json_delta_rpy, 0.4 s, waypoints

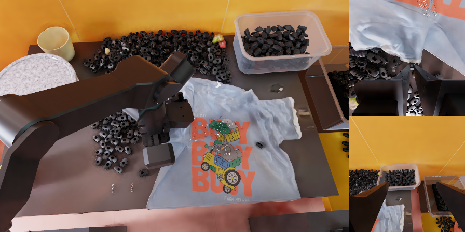R 355 -314 295, 78 0 -62, -2 -100 -2, 86. L 264 90 22, 0 0 -100, -99 -14 0, 5. Camera 65 55 564, 42 -3 -91, -6 -100 0

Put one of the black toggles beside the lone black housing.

{"right": {"position": {"x": 0.0, "y": 0.0, "z": 0.2}}, "left": {"position": {"x": 0.3, "y": -0.1, "z": 16.9}, "rotation": {"roll": -0.1, "pitch": -0.2, "yaw": 0.0}, "grip": 0.00}}
